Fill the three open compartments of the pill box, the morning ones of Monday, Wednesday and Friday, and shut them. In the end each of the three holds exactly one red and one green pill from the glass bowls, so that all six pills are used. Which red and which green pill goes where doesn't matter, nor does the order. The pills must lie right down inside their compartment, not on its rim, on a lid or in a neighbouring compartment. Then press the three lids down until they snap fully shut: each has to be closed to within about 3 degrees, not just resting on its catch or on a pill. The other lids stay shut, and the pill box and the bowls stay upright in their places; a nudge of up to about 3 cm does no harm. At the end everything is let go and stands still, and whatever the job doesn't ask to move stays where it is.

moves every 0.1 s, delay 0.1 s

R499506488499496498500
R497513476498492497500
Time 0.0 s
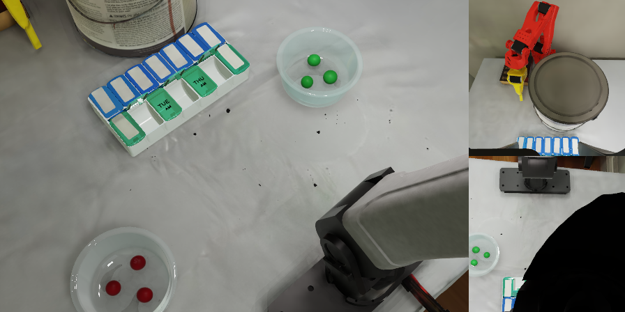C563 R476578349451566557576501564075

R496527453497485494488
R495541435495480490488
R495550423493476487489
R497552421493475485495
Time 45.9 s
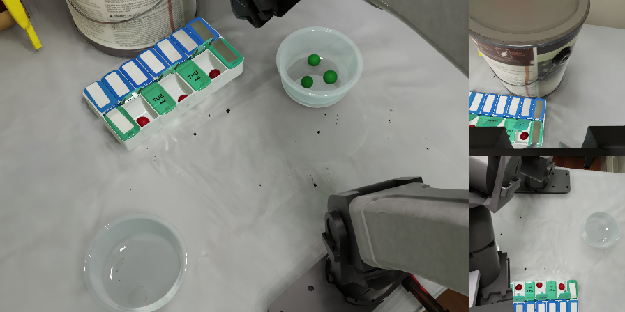C563 R505611355452572551567492574028

R555524454476452477500
R540531454481461485500
R524531465487471491500
R508522480494481497500
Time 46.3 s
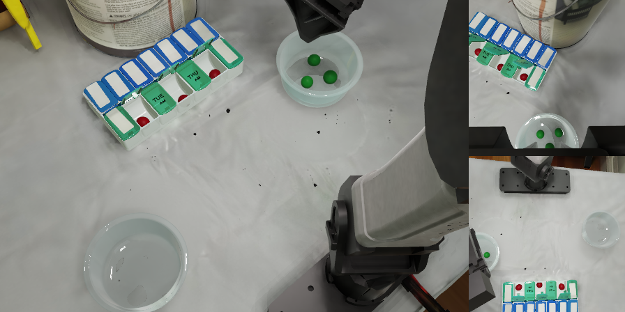C563 R523619347458590514532500595028

R502517488498488499500
R500508495499493500500
R500502499501496500500
hold
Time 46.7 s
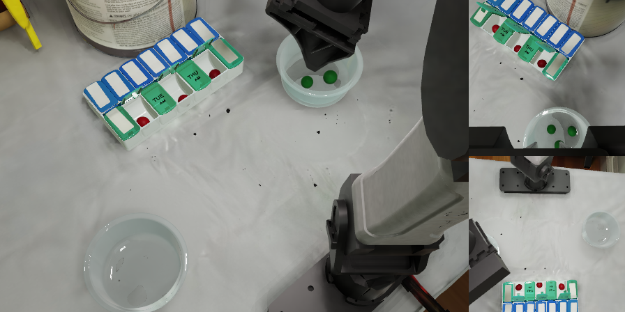C563 R523623344458590508523502597028

hold
hold
hold
R500510502
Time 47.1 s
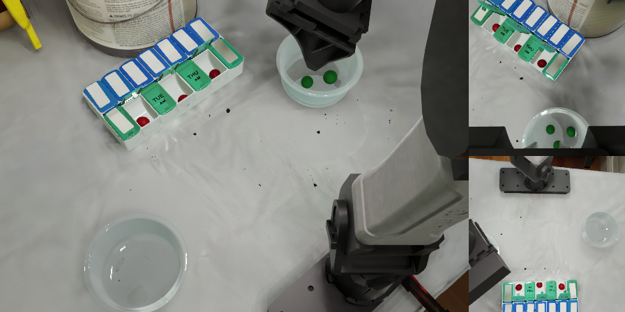C563 R523623344458590508521502598028

R501521503500501501500
R501531503
R501535503
R500527506
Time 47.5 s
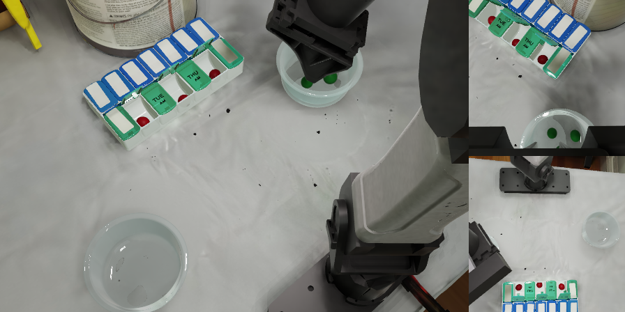C563 R523630343458591506522504598028

R499519509503501501500
R499511510504501501500
R499508507
R499505503
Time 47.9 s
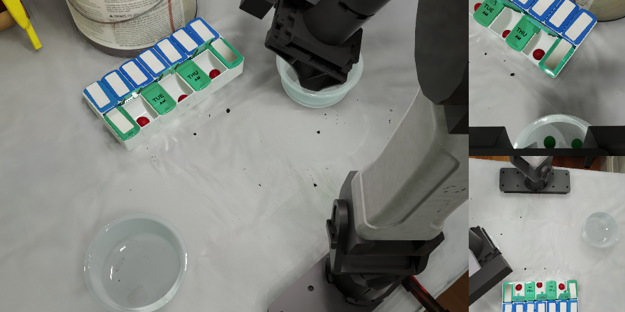C563 R523636345458590507522502598028

R499503502
R499502501
hold
R499502499
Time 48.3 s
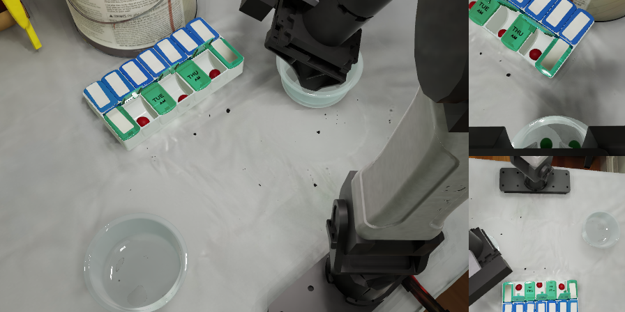C563 R523637346458590509522501598028

R499502498
R499501498
hold
hold
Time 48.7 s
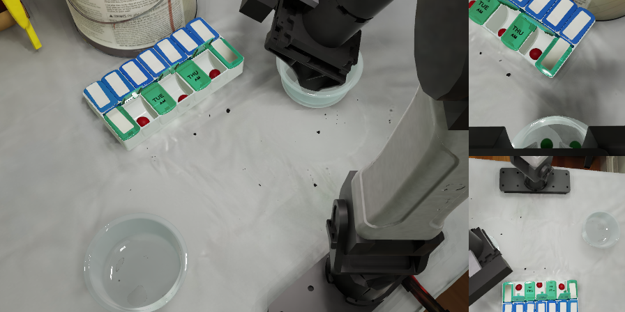C563 R523638345458590508522501598028

hold
R499500500500500500481
R500500500500500500481
R500500500500500500492
